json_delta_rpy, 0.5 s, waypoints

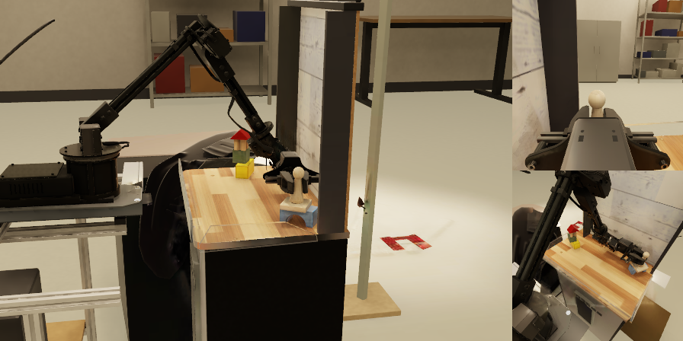R 342 -119 67, -7 -100 3, -100 7 1, 19. Camera 106 -993 375, 18 94 -30, 98 -18 0

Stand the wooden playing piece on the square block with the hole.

{"arm": {"position": {"x": 0.9, "y": 0.2, "z": -2.6}, "rotation": {"roll": 0.0, "pitch": 0.0, "yaw": -0.4}, "grip": 1.00}}
